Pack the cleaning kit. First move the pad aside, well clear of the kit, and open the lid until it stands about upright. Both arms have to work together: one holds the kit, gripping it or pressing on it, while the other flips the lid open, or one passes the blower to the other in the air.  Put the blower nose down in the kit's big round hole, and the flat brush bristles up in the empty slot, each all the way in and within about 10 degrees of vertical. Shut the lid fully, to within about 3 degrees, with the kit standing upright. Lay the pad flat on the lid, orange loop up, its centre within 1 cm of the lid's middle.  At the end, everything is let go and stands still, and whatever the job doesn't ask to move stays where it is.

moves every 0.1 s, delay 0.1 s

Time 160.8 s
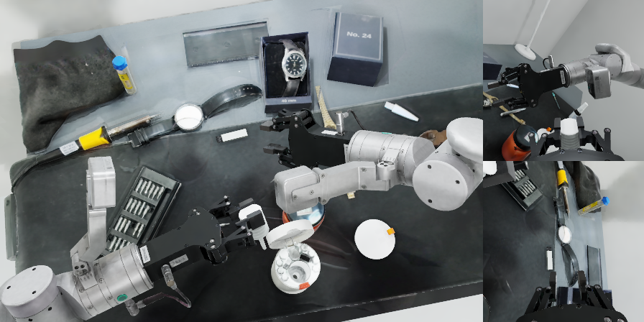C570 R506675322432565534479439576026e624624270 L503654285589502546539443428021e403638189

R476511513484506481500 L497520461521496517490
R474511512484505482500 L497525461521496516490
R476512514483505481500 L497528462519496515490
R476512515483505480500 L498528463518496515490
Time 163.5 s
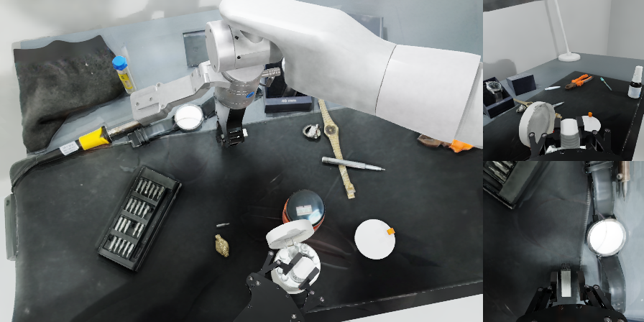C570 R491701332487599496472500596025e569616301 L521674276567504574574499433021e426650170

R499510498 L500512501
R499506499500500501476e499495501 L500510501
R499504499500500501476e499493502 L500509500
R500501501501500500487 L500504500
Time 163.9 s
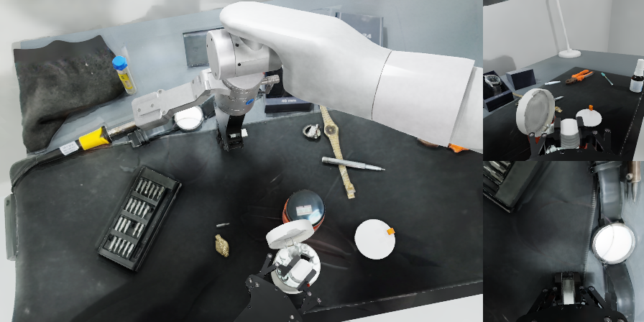C570 R490704332486599496472500596012e569617301 L520679276566504575575499433021e427651171

R500500500500500500490
R500500500500501500490
R500501500500501500490
hold
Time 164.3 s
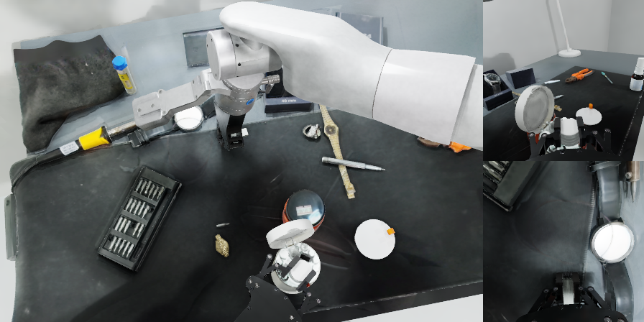C570 R490704332487599496472500596012e569616301 L520679276567504575575500433021e427652171

hold
hold
R500488499 L500500500500500500518
R501476499500501502490 L500499500500500500518
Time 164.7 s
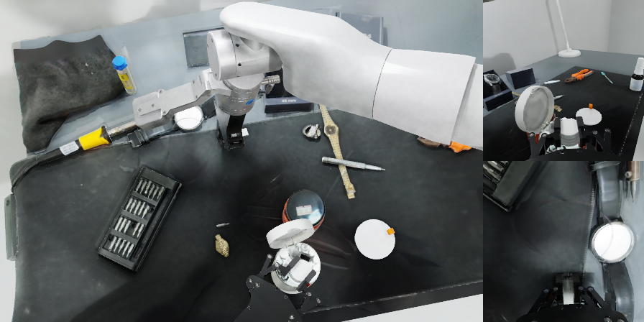C570 R491702331487599496472500596012e572616301 L520679276567504574575500433022e427652171

R509472499500508510490 L500499500500500500514
R518474497500514518490
R528481493500518522490 L491497490
R531486491499520524490 L481496479
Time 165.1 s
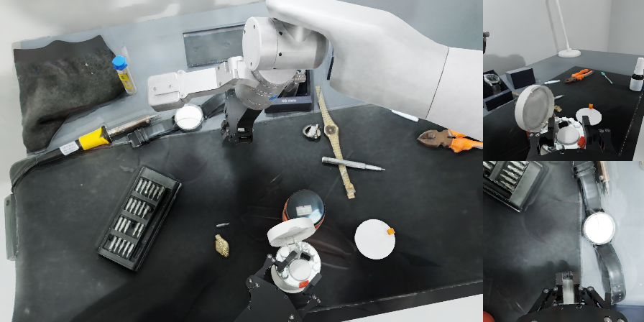C570 R494690331464593502489494599012e590619296 L519678275567503574574500433036e424649170

R533489489498521524490 L477498478494501498500
R534489488498521524490 L479497483489503496500
R535490484501519524490 L486497496482505492507
R537491481503518524490 L491499507475506489507
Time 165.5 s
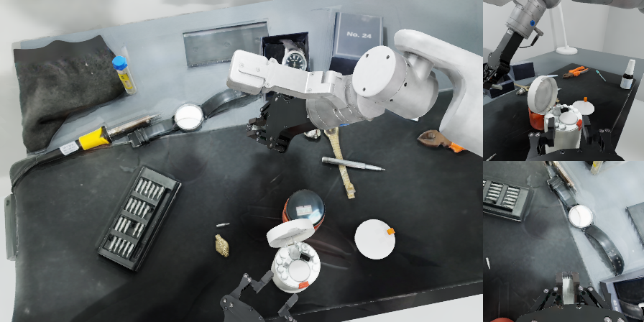C570 R505682327434573518520494598012e617626276 L511678269570511571571482432039e415641171

R539493475505516523490 L493496513475507489510
R541493472508515522490 L493495513476507489507
R542493468510514522490 L492495514476507489511
R543495465511513521490 L492496514475507489508
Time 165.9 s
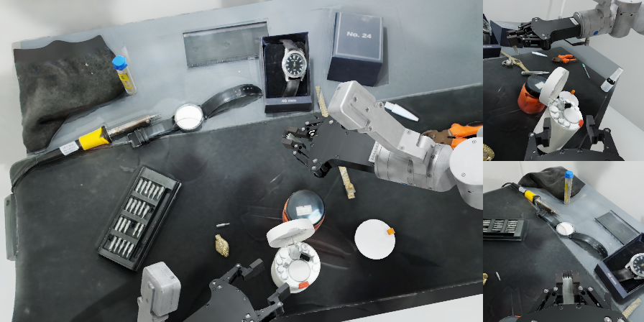C570 R518673320418539543543492590012e635619255 L509677273580522556558443441051e409639178

R540497458510511519490 L492496515475506489513e499510517
R536497454508509517490 L491497515476506489510e502515518
R526498446506504509490 L491497516476506488511
R519500439504499502490 L491498517475506489507
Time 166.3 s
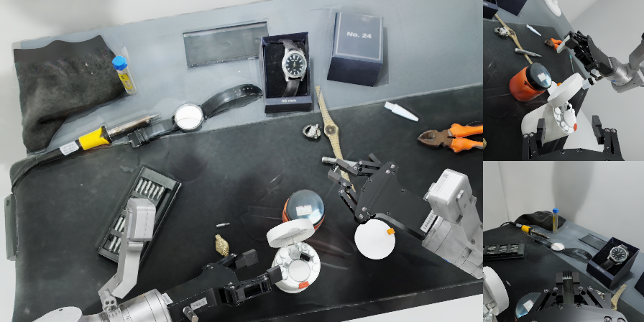C570 R532669302418510557556489582012e640607247 L506676277589525538539415465065e408643186

R507498438501496500490 L491497518475506489505
R499500440499495498490 L491497518475505489500
R496499456498496499490 L492499516475505489500
R496500471498497499490 L493499514476506489500
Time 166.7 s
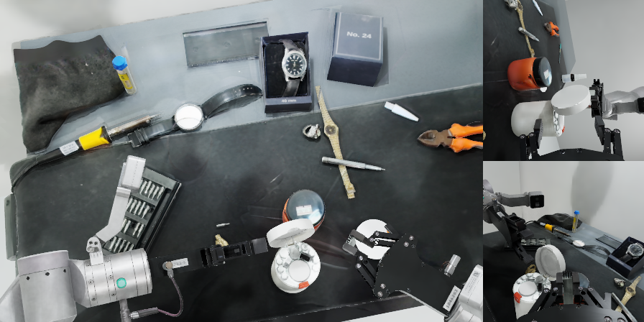C570 R533667279415509552550488585012e641601246 L503675283596520521520402499070e409648197

R498500486 L494500512483504493500e491495531
R500501495 L496500509490503496500e488489524
L497502503495502499500
L498502501
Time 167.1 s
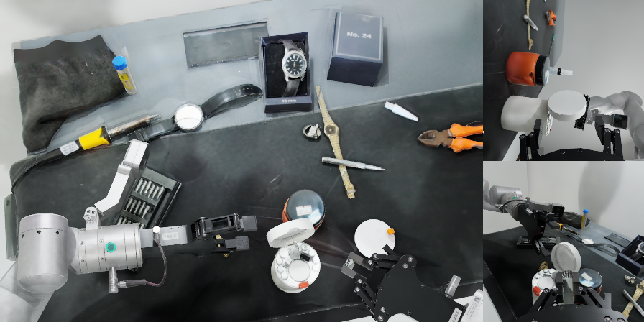C570 R532667276414510550549488586012e641601246 L502674286598514513512402516070e407648207

L499502499
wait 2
R490501501
R479501502
R466498503
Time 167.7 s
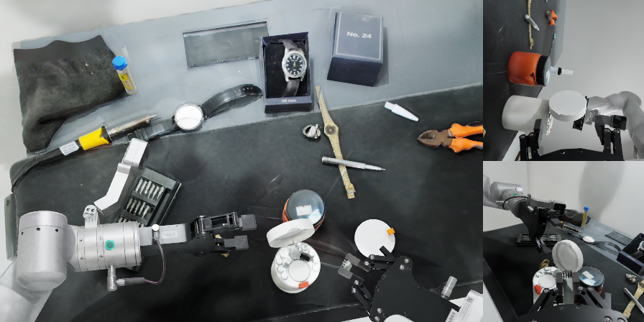C570 R529669276414512550549487586012e640605245 L501674286598515513513402516070e407648207

R460498504500501501490
R466498504
R473498504
R483503505
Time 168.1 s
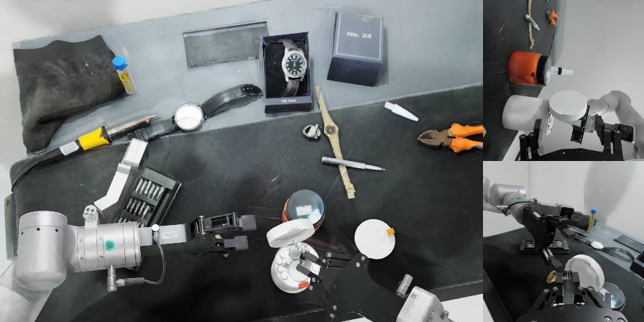C570 R516670277415512551550488586012e639616245 L501674286598515513513402516070e407648207

R488506505
R494504503
R497500502
R499499502
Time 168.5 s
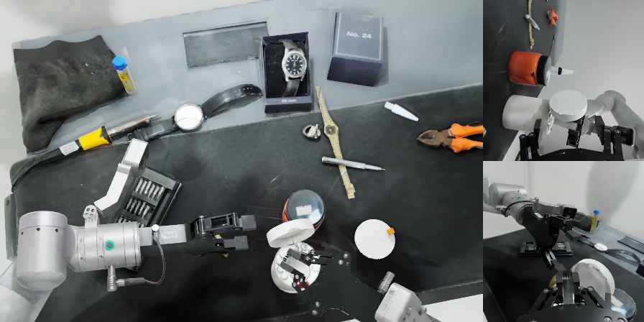C570 R513672278415511551550488586012e637622245 L501674286598515513513402516070e407648207

hold
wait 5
R500503500
R500506500
R500506500
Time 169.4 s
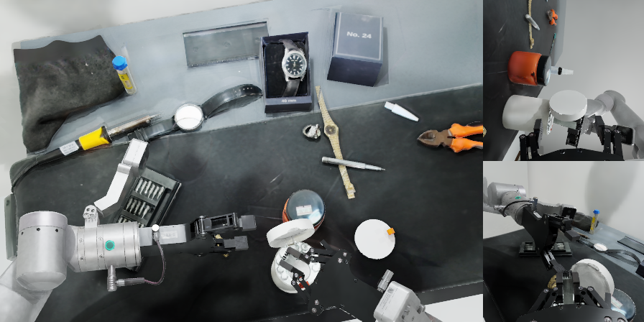C570 R513673278415511551550488586012e637623245 L501674286598515513513402516070e407648207

R499506499
R498504499
R498504499
R498504498
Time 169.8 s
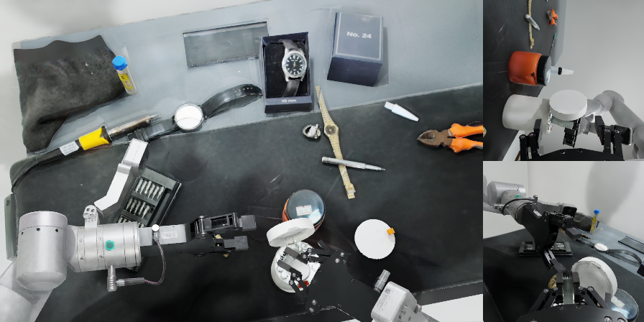C570 R512673279415510551550488586012e637624244 L501674286598515513513402516070e407648207

R498504498
R499504498
R499504499
R500504498501500502490
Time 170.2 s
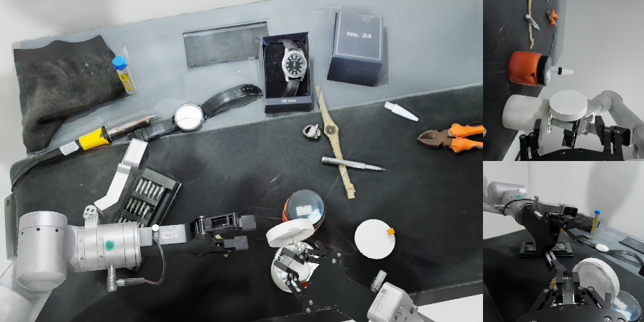C570 R511674278415510551550488586012e636626244 L501674286598515513513402516070e407648207

R502504498501501504490
R502504497501501505490
R502504497502500506490
R503504497502500508490
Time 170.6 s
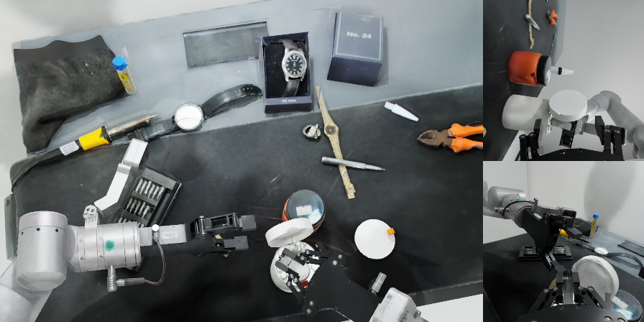C570 R512674278415502552551489585012e635629244 L501674286598515513513402516070e407648207

R503504497502500509490
R504505497501500510490
R504505498500501512490
R503504498500501507490
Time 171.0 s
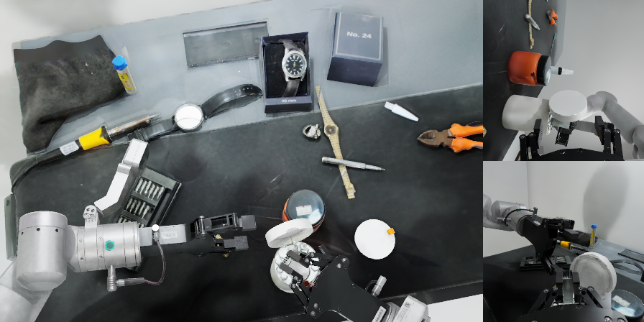C570 R513675278416487552553495584012e633634243 L501674286598515513513402516070e407648207

R500503498
hold
hold
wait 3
R501502500496499501490
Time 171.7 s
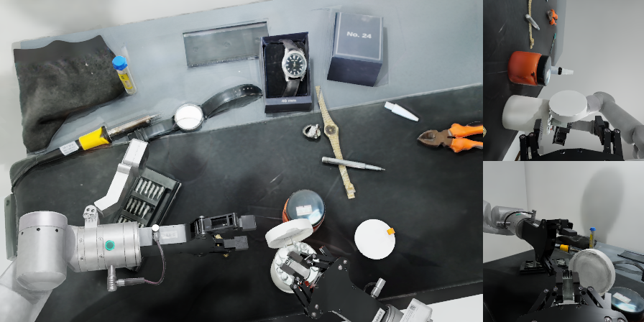C570 R513676278416486553554495584012e632636242 L501674286598515513513402516070e407648207

R502503502494499502490
R501503502496500500490
R501503502 Le492490506
R501501501499500499514 Le492490506
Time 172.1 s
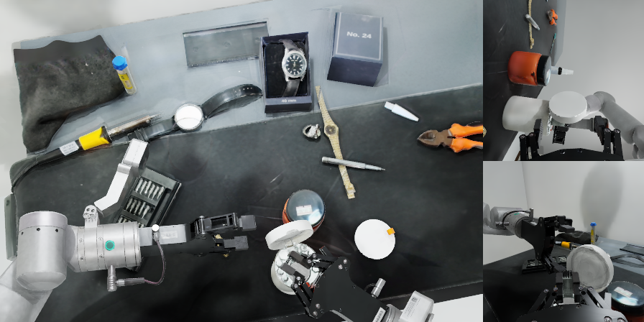C570 R514677278416488553553502585012e632636242 L502674286598514513512402517070e407647208

R501501501500500499514
R500500500500500499510
hold
hold
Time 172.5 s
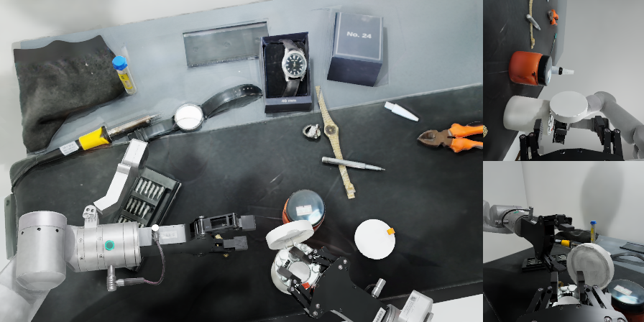C570 R514677278416489553553502585024e632635242 L502675286598515512513402516070e405646208

hold
hold
R510496495
R520492489
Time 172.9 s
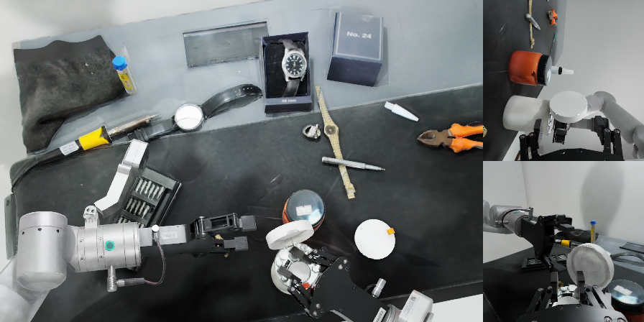C570 R515676278416489553554501584024e634631243 L501674286598515513513402516070e405645209

R524493491497492492500 L507500501499501500500
R523494497495485485500 L515499502499502500500e500499514
R525491506496481481500 L521500503e502501515
R525492509496480479500 L522502503
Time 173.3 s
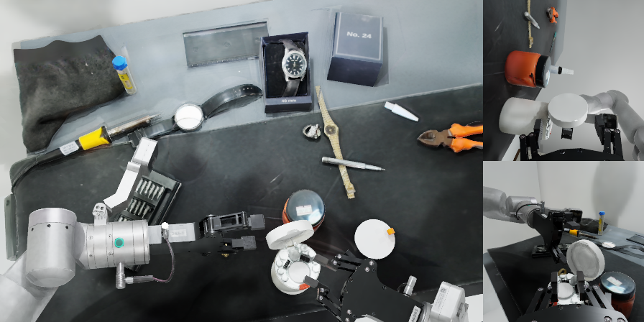C570 R524675274407508537537501593024e639612245 L506675287598515511513402517070e406646212

R528493514498479478500 L522503502
R530496516499478479500 L521502501
R533503521501479480500 L516502501
R535510524503479480500 L513501501
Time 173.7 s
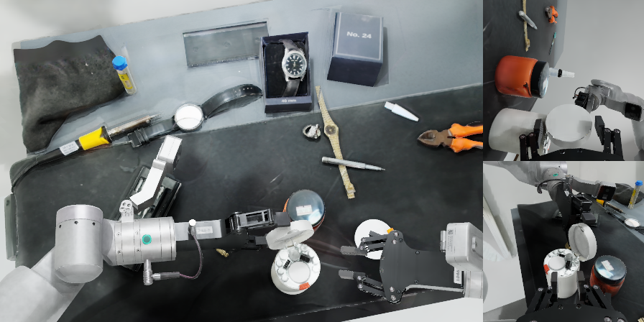C570 R536675278407538504505500600024e641593245 L514676288598515511513402517070e408649215

R538516528504479481500 L509501501
R539518532504479483500 L506501500
R537520531504480484500 L503501500e498497504
R534519530505481485500 Le497496504
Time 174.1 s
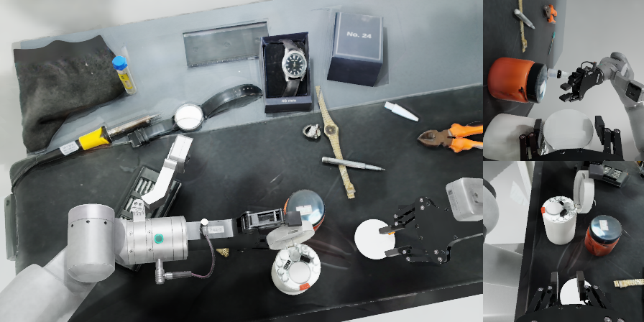C570 R553684288425562478472500596024e640598246 L517676288598515511513402517070e409650216

R523513523504487490500 L499500500499500500460
R512507518502492495500 L499500500499500499460
R505503509501496497500 L500500500500500500460
R499499505 L500500500500500500460
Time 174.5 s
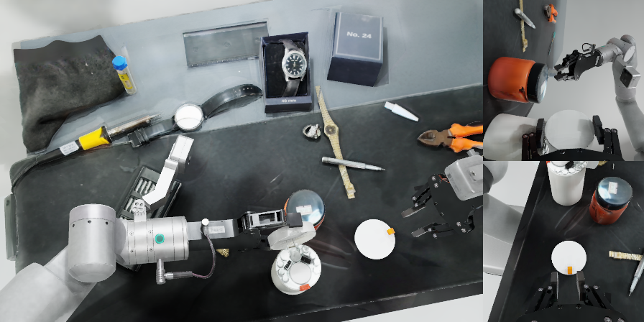C570 R561688294436571470459501591024e639606250 L517676288598515511513402517064e409649217

R499499501 L500500500500500500460
hold
hold
L501499499506500502490
L501499497512500503490
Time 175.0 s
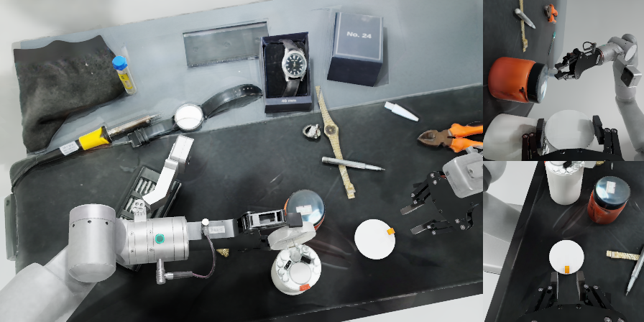C570 R560688294436571471459500591024e639607251 L517676288598516511514402513064e409649216

L501498494518500505490
L501497493522500507490
L502498493523500507490
L502499492523500507490
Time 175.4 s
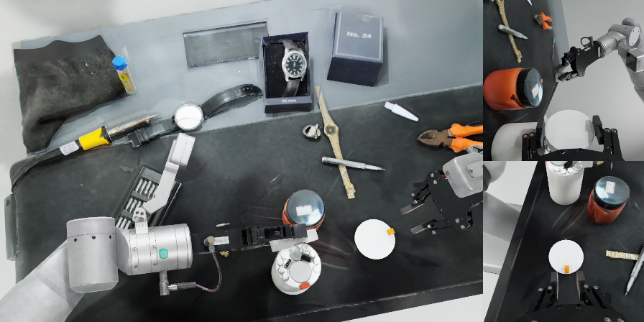C570 R560688294436571471459500591024e639607251 L517675286596521517524404483064e407648212

L502499491524500507490
L502500491524500507490
L502501491523500507490
L502502491523500507490
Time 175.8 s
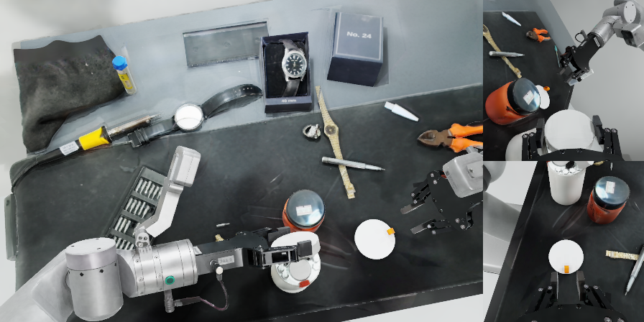C570 R560688294436571471459500591024e639607251 L518675284594524526534420450064e405646208

L503503490523500508490
L503503490523500508490
L502504491523501507490e500499486
L502506492524501507490e501500487
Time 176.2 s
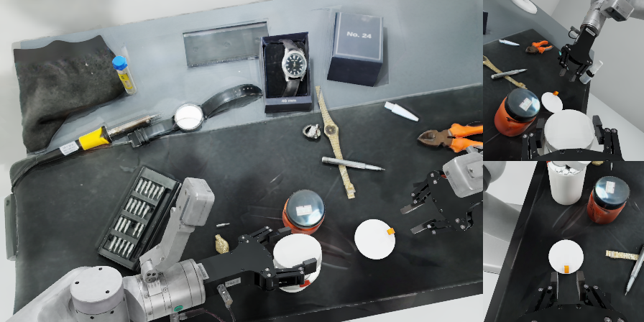C570 R560688294436571471459500591024e639607251 L519676281591524534542448425064e404644204

L502507492523500507490
L502507492523500507490
R497508499 L502507493520500506490
R495516498 L501507494516500505490
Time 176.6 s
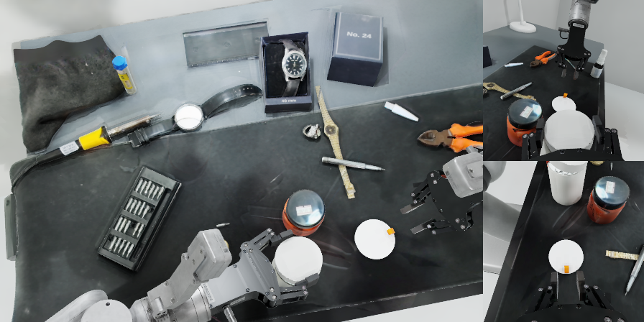C570 R560688295436571472459499591024e639608251 L520678279588520542546482413064e404644200

R493521495 L501506496512500504490
R492523494 L501505497510500503490
R491519494 L500505497508500503490
R492515494 L500505497507500503490
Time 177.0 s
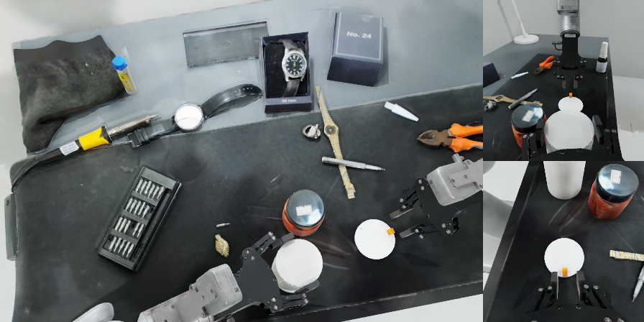C570 R557696294436571471459500591024e638612252 L520679278588517545546499411064e405644199

R494511495 L500505499504499502490
R495509496 L499505500
R497505497499500500476 L498505500499500501514
R499502497499500500476 L498506500499500501508
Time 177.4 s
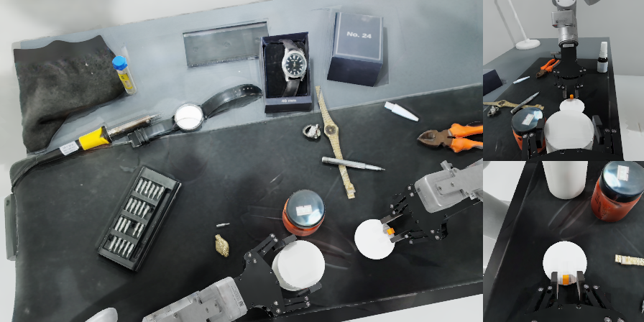C570 R555700293436571471459500591013e637614253 L520679277587516546546503411064e405645198

R500501498499500500488 L498506500499500501507
R500501498499500500495
R500501498500500500495
R499501498500500500495
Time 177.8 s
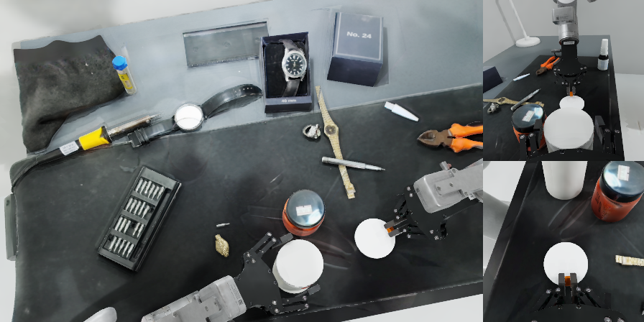C570 R555700293436571471459500591007e637614253 L520680277587517546546503411070e405644198

R500501498
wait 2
R498487498 L494491497
R497473498 L488481495
R493452500 L472483488499501500500
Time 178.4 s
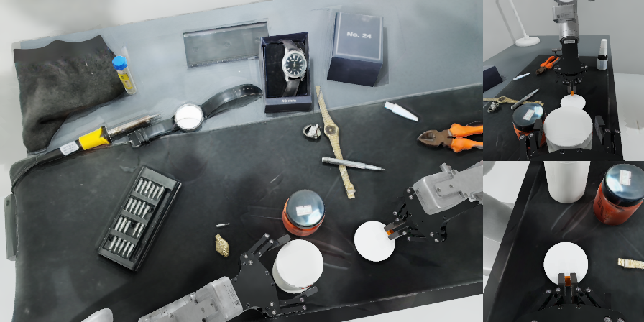C570 R555695291436571470459501591007e638611252 L518677276587517546546502411070e402639197

R489438500 L459490482498502501500
R478444496502497500495 L463496484498502502500
R468457492502495500495 L475497488
R449475485502492502495 L488498494
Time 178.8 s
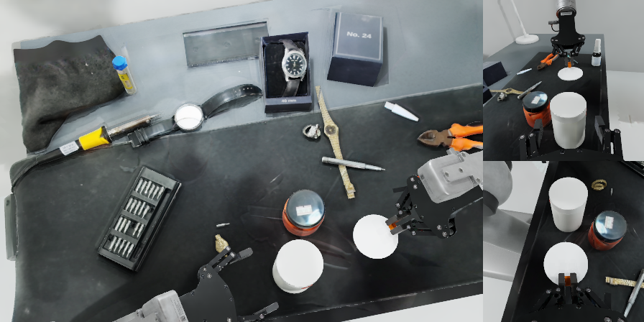C570 R547675288437571468457502590007e638608253 L504675270588519543544500410070e396626194

R437489480502489502495 L497499498
R442497480501489502495 L501497500
R451499483501490503495 L501498500
R473503491501495502495 L501498500
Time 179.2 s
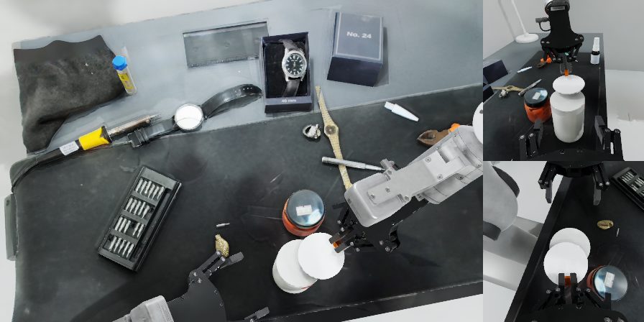C570 R526674281442571461445501584007e633618261 L503675270588519543544500410070e395623194

R489505497
R498506501
R499505500
R499502501
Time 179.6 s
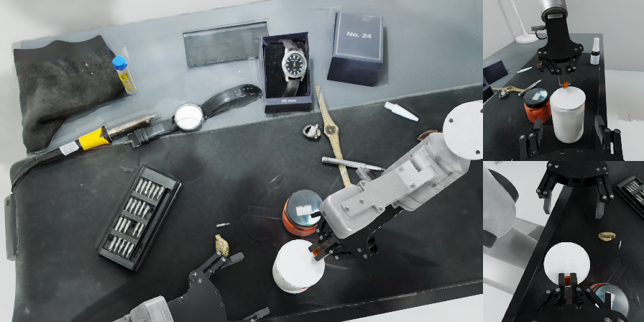C570 R523676280442571460444500583007e630622264 L503675270588519543544500410070e395623194

hold
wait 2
R500500501500500500525
R500500501500500500525
R499500500500500500519
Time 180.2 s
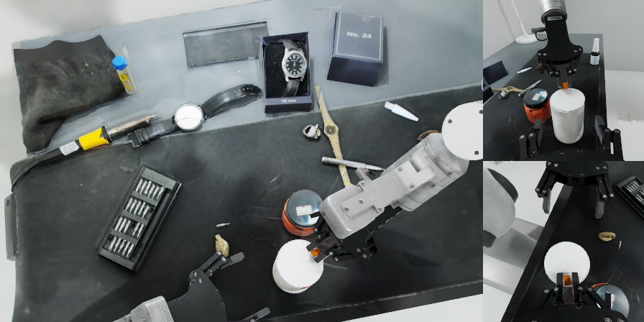C570 R523676280441571460444500583027e630623264 L503674270588519543544500410070e395623194

R499499500
hold
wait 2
R503487502
R506475504
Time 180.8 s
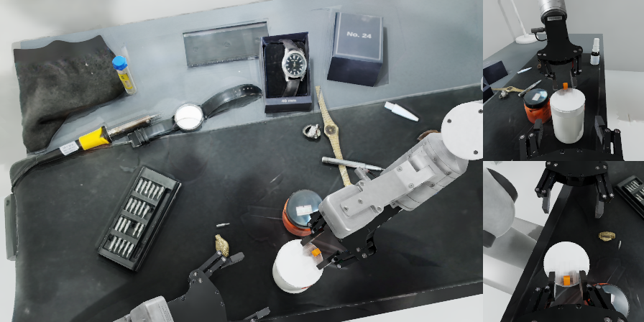C570 R523675280442570459444501583030e631621264 L503674270588519543544500410070e395623194

R521473517
R535476526
R532484526
R523490519
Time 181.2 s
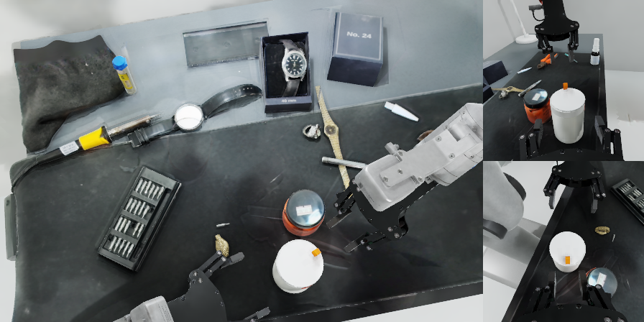C570 R533665287442571460443500582030e633616262 L503674270588519543544500410070e395623194

R512495509e503489498
R505498505e502492500
R502499502
R500500502
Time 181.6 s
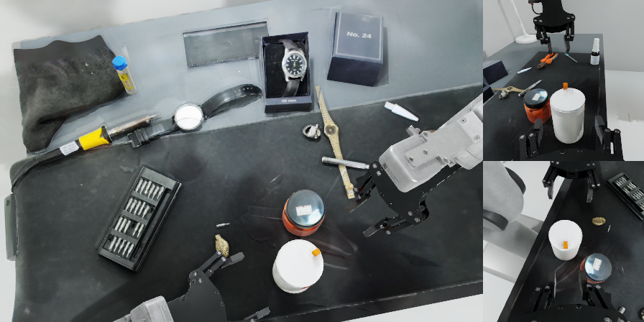C570 R536664289442571460444500583030e634613261 L503674270588519543544500410070e395623194

R500500501
hold
hold
hold
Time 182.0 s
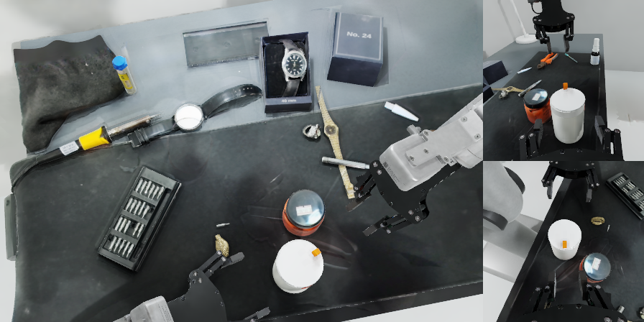C570 R536664289442571460444500583030e634613261 L503674270588519543544500410070e395623194

hold
hold
hold
hold
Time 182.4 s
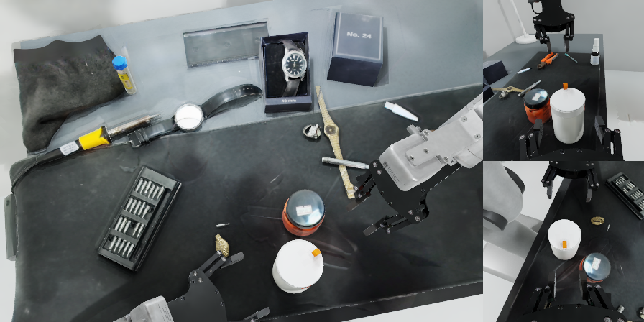C570 R536664289442571460444500583030e634613261 L503674270588519543544500410070e395623194

hold
hold
hold
hold
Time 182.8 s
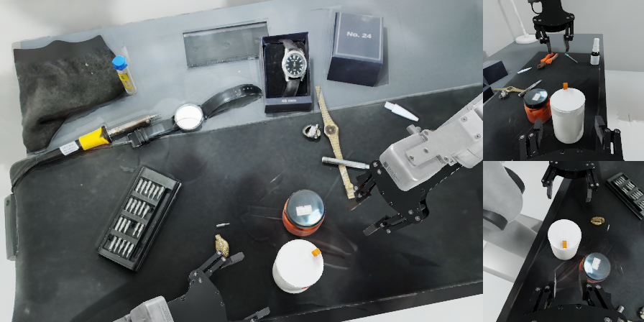C570 R536664289442571460444500583030e634613261 L503674270588519543544500410070e395623194

done
